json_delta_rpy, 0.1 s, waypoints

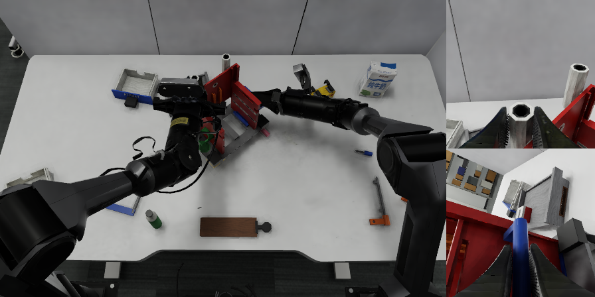R 475 -57 110, 36 90 -24, 34 -37 -87, 13. L 430 85 227, 96 -7 -26, -7 -100 0, 18. Camera -14 16 840, 43 1 -90, 2 -100 0

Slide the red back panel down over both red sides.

{"right": {"position": {"x": 0.5, "y": -1.1, "z": 0.2}, "grip": 0.00}, "left": {"position": {"x": 0.1, "y": 1.8, "z": -12.3}, "rotation": {"roll": -0.2, "pitch": 0.2, "yaw": 0.3}, "grip": 0.00}}
